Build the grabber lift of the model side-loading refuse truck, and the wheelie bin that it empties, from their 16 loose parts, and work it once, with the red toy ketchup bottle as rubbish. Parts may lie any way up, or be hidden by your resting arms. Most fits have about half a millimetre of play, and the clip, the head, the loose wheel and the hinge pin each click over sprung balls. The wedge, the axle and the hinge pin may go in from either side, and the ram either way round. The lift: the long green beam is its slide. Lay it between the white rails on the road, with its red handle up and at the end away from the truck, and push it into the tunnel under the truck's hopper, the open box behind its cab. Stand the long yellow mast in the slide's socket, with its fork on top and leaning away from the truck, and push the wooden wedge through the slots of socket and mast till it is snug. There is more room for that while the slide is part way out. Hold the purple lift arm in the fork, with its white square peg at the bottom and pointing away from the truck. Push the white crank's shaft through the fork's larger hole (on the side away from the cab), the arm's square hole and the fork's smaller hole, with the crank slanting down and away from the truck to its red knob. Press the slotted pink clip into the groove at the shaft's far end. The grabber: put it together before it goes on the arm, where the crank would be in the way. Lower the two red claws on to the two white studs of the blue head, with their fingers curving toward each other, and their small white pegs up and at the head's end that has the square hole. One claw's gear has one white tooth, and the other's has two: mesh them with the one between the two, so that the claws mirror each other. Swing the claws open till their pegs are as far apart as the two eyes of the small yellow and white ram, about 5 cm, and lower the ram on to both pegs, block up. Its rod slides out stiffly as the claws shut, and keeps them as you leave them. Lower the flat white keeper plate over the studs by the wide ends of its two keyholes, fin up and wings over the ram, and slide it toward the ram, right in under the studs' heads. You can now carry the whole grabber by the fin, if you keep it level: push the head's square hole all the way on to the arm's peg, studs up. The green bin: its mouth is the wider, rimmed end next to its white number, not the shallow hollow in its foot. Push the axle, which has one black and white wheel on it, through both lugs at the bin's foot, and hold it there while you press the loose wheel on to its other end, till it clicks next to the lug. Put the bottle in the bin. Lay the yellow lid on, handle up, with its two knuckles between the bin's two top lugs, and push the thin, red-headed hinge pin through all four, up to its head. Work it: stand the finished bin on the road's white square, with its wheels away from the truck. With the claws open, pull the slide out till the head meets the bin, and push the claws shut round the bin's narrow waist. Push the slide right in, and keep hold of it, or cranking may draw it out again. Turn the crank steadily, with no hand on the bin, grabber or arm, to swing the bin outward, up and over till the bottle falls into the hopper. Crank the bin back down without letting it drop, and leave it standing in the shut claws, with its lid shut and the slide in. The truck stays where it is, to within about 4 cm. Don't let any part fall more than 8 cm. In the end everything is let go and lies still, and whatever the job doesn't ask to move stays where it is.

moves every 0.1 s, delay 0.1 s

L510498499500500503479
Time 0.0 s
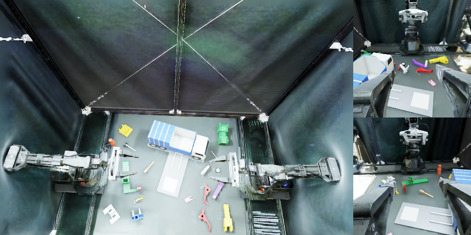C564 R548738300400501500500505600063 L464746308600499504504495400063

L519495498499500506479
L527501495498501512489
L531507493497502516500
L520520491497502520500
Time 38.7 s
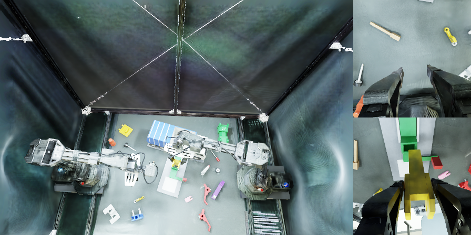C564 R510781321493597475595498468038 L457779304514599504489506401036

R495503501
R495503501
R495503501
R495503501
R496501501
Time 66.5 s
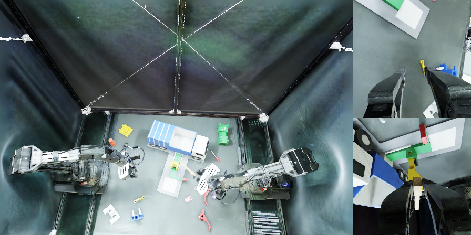C564 R536777304459586530442501418011 L457779303557581483523465409028

R512525512495485488490 L500503500
R512525511494486489490
R510526509494486490490
R510529508493485490490
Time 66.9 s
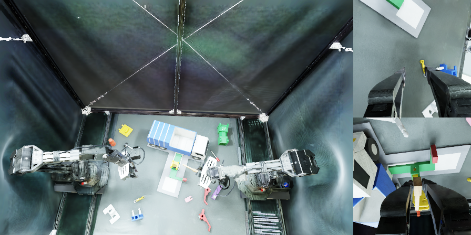C564 R540784310466592518460503408011 L457780303556581483525464410028

R506537506494490492490
R502542504496497493490
R500543501497499494490
R501529499498499496490
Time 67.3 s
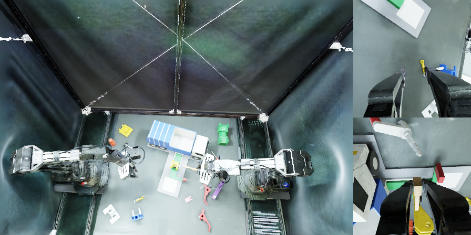C564 R541796312473596511468502405011 L457780303556581483525464410028

R498524500
R496523500
R495523500
R496521500
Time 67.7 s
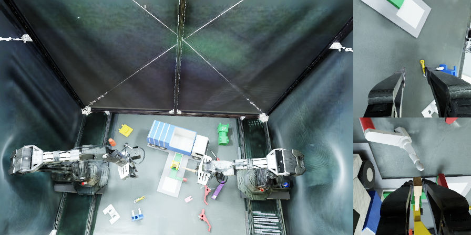C564 R540803312474596510468501405011 L457780303556581483525464410028

R497518500
R498515500
R499514500
R500513500
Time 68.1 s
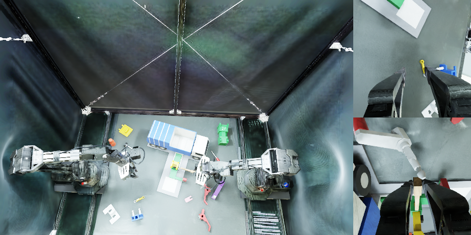C564 R538807313474596510469501405011 L457780303556581483525464410028

R500513500
R500513500
R500510500
R501507500
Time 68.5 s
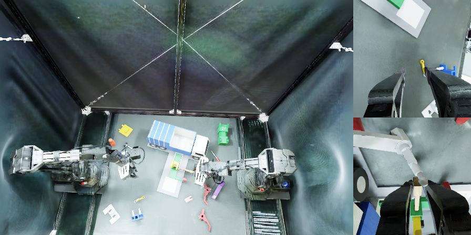C564 R538810313474596510469501405011 L457780303556581483525464410028

R502505499
R502504499
R502505499
R501504499
R501502500
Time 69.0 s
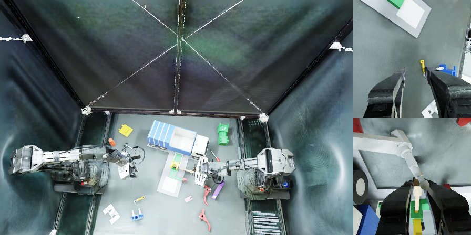C564 R538811313474596510469501405011 L457780303556581483525464410028

hold
hold
hold
R499499499499501500490
R498498499498501500490
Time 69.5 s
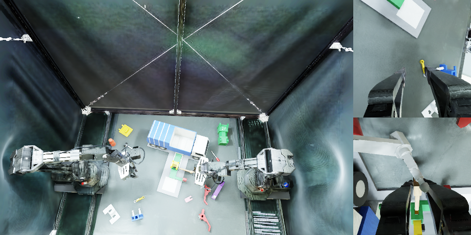C564 R538811313475596509468500405011 L457780303556581483525464410028

R496498500
R495498501
R492497501
R489495502
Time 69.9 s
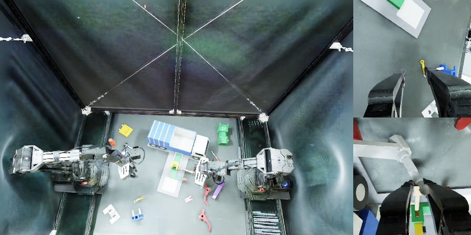C564 R539811313476597508467499406011 L457780303556581483525464410028

R490495502
R492496501
R493495501
R493495501
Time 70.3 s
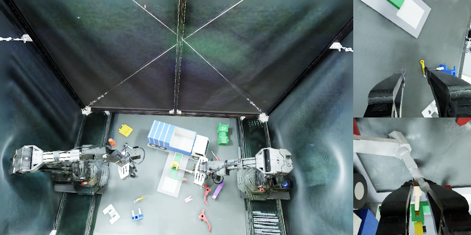C564 R538812313476597508467499406011 L457780303556581483525464410028

R494496501
R494496501
R496497500
R497498500
R498499500
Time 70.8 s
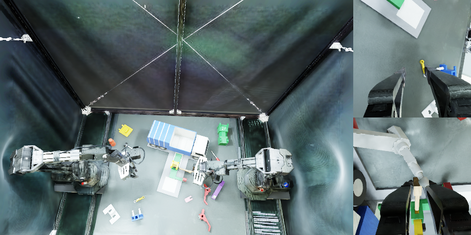C564 R536811313475596508467499406011 L457780303556581483525464410028

hold
hold
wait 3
R500500501500499499490
R499500501
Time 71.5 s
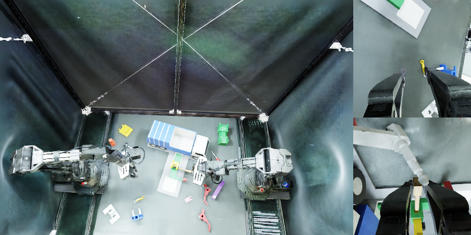C564 R536811313475596508468499405011 L457780303556581483525464410028

R498500501
R498500501
R498500501
R496500501
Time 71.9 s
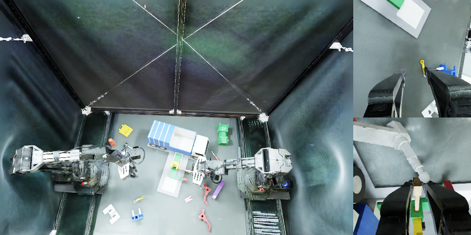C564 R535810314475597508468499405011 L457780303556581483525464410028

R495500501
R494500502
R494500502
R496500501
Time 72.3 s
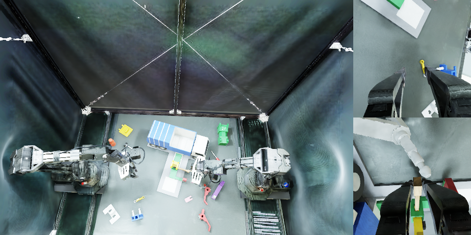C564 R533811314475597508468499405011 L457780303556581483525464410028

R498499500
hold
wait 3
R495500501
R490499503
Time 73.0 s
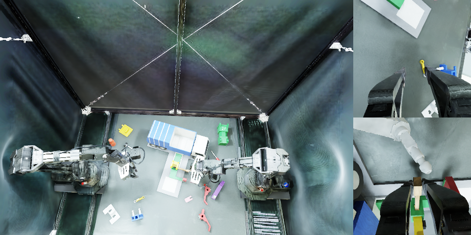C564 R533810314475597508468499405011 L457780303556581483525464410028

R487500503
R488500503
R488500503
R487499503
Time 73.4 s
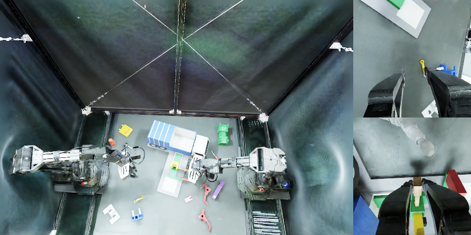C564 R528810316475597508468499405011 L457780303556581483525464410028

R487500504
R487499503
R487499503501500500490
R488500503
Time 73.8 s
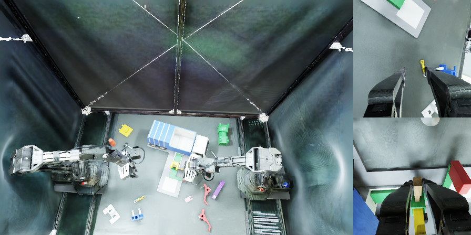C564 R524810317476597508468500405011 L457780303556581483525464410028

R492500503
R493499502
R492500502
R493500502
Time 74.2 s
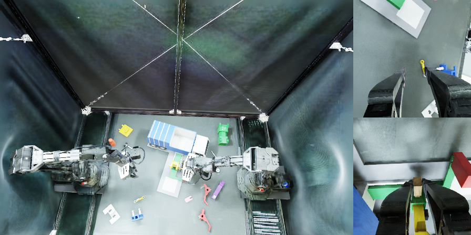C564 R521810318476597508468500405011 L457780303556581483525464410028

R495500502
R496500501
R496499501
R497500501
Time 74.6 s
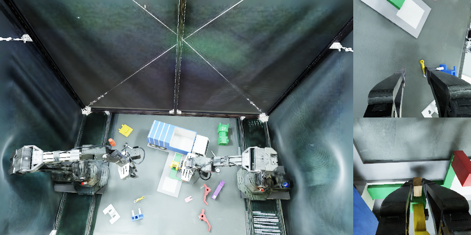C564 R521810318477597508468500405011 L457780303556581483525464410028

R499500500
R502500499
R502500499
R502500500
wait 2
R501500500500500500522
R502500500500500500522
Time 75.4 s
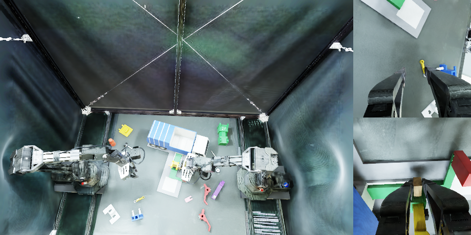C564 R521810318476597508468500405015 L457780303556581483525464410028

R502500500500500500516
R502500500
R503500500
R502499500
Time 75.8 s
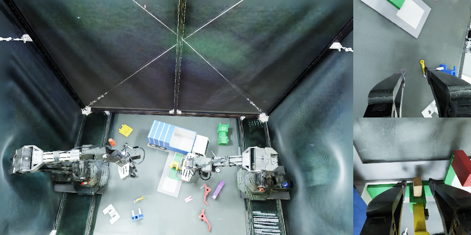C564 R521811318476597508468500405031 L457780303556581483525464410028

hold
R501491499
R502485498
R505475498
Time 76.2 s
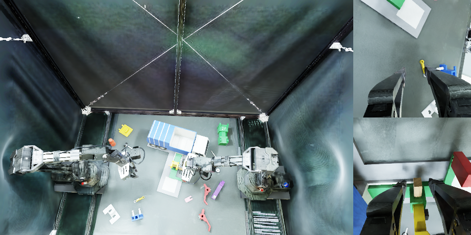C564 R522809317477597508468500405031 L457780303556581483525464410028

R506468498
R516464494504495500500
R525464491509490499500
R533474486511487498500
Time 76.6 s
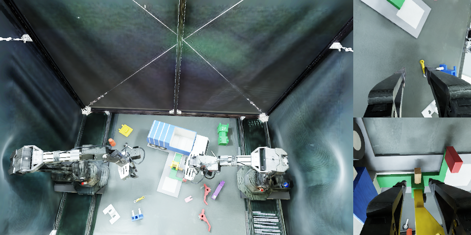C564 R527797317477597511472505404031 L457780303556581483525464410028

R537485485512486497500
R530493488509489497500
R529498490509490497500
R530501491509491497500
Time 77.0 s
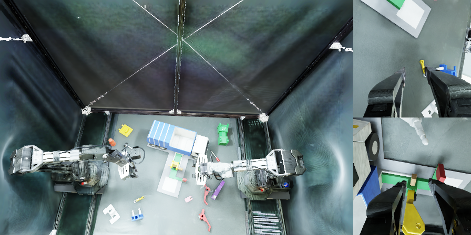C564 R538792313477595520487517402031 L457780303556581483525464410028

R528503490508490497500
R519503493506493498500
R514507496505495498500
R513510497505495498500
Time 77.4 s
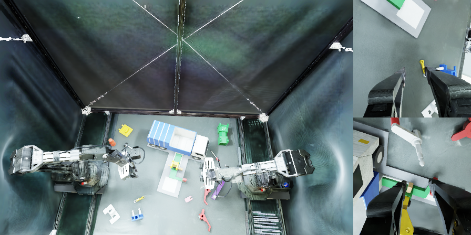C564 R546792311477594525495525403031 L457780303556581483525464410028

R511511496504495498500
R508510497503495499500
R507509498503496499500
R507509498503497499500
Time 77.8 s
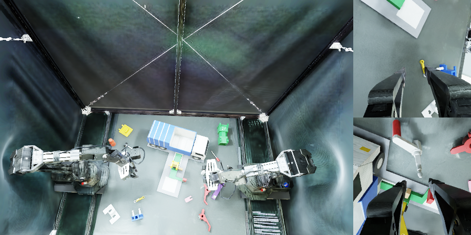C564 R550795310476593528500528404031 L457780303556581483525464410028

R507509497503497498500
R506508497503497498500
R505507498502497499500
R503505498
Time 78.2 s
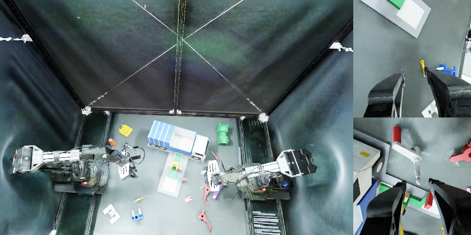C564 R552797310476593530502531405031 L457780303556581483525464410028

R501504498
R500503498
R500503498
R500503498
R500503498
R500503499
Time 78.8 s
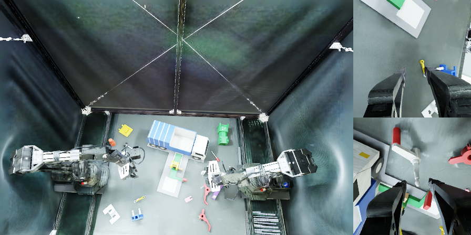C564 R552797309476592530503531405031 L457780303556581483525464410028

R500503499
R500502500
hold
hold
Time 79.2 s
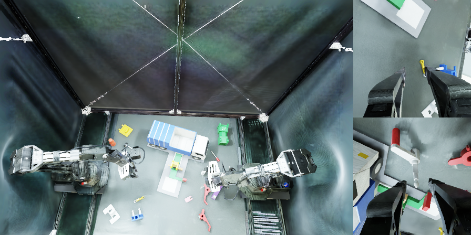C564 R552798309476593530504531405031 L457780303556581483525464410028

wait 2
R499503501500500500494
R498506502500500500494
R497512504
R497516506
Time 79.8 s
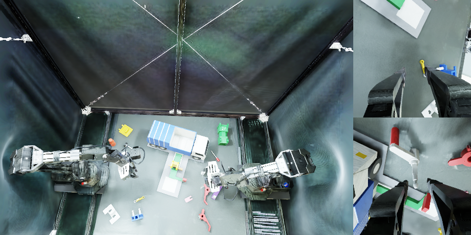C564 R551799309476592530505532405026 L457780303556581483525464410028

R498516507
R500511505
R501510505
R501509504
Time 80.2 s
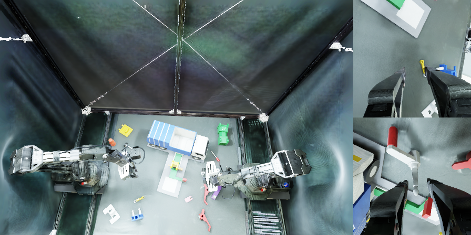C564 R550804310476592530505532405026 L457780303556581483525464410028

R501510505
R501509505
R501510505
R501509505
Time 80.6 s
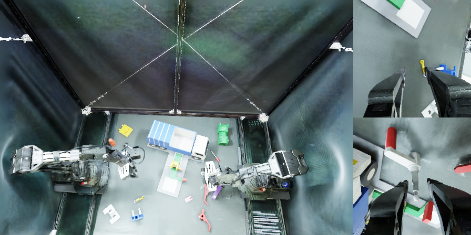C564 R549806311476592530505532405026 L457780303556581483525464410028

R502507504
R503504503
R503502503
R503502503
